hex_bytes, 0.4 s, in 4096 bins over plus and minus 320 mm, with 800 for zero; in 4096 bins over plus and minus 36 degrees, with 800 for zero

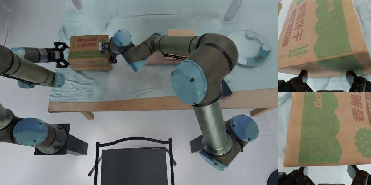R -177 922 635, -33 88 35, -3 -38 92, 78. L -413 929 632, 52 70 48, 2 55 -83, 78. Camera 993, -1 92 39, 100 1 0

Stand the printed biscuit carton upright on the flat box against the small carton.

80284875A8F28168131AC88179C7AB7267FB7C41B9
